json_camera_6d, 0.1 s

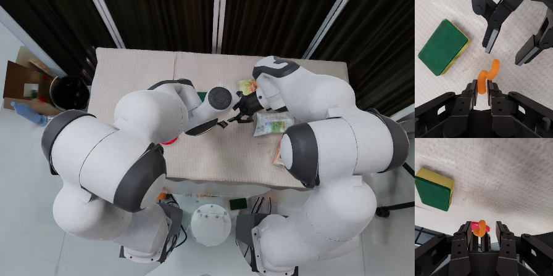R 92 -98 1066, -74 32 59, 35 94 -8, 36. L 25 -83 1059, -3 9 100, 67 74 -4, 14. Camera 1081, 1 -30 -95
{"right": {"position": [0.092, -0.098, 1.066], "rotation": [0.582, -0.146, 0.800, 0.345, 0.935, -0.080], "gripper": 0.036}, "left": {"position": [0.025, -0.083, 1.059], "rotation": [0.740, -0.667, 0.085, 0.671, 0.740, -0.044], "gripper": 0.014}}

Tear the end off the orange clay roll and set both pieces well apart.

{"right": {"position": [0.085, -0.094, 1.072], "rotation": [0.586, -0.143, 0.798, 0.337, 0.938, -0.079], "gripper": 0.030}, "left": {"position": [0.025, -0.083, 1.059], "rotation": [0.740, -0.667, 0.086, 0.671, 0.740, -0.046], "gripper": 0.000}}
